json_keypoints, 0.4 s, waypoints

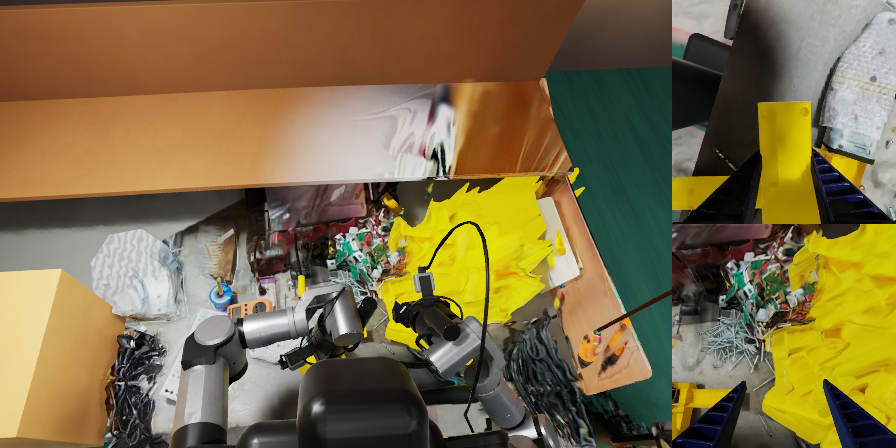R 385 -205 185, 65 14 -74, 13 -99 -8, 74. L 263 41 81, -19 28 -94, 91 40 -6, 45. Camera 26 9 1241, 49 -3 -87, -6 -100 0
{"right": {"points": [306.1, -222.3, 273.9, 378.8, -159.1, 188.3, 390.6, -251.6, 181.2]}, "left": {"points": [285.7, 7.9, 194.1, 293.1, 54.5, 79.1, 233.8, 28.5, 83.1]}}

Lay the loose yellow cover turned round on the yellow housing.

{"right": {"points": [306.1, -222.1, 273.9, 378.8, -159.4, 188.2, 390.6, -251.4, 181.3]}, "left": {"points": [322.3, 16.6, 195.9, 294.6, 49.5, 81.0, 272.5, 4.3, 84.5]}}
